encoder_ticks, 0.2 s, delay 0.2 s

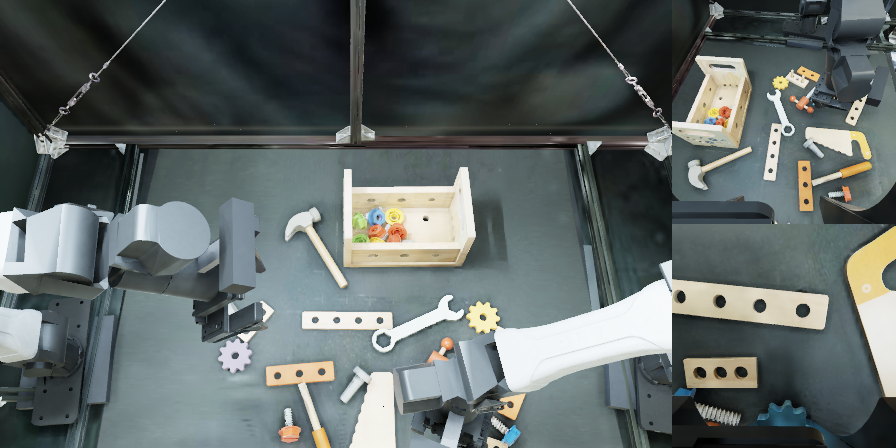R joints 18 110 68 -45 -12 -59, -50 -154 18, -21 0 -98, 35 93 -7, 49. L joints 1 73 72 -41 0 0, 35 130 249, 8 -74 -67, -99 -10 -1, 73. Camera -177 17 920, 43 2 -90, 2 -100 -2
2248,3300,2821,1531,1910,1372,49,2058,2878,2864,1587,2047,2049,73

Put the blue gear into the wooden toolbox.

2151,3218,3002,1342,1929,1523,8,2058,2878,2864,1587,2047,2049,73
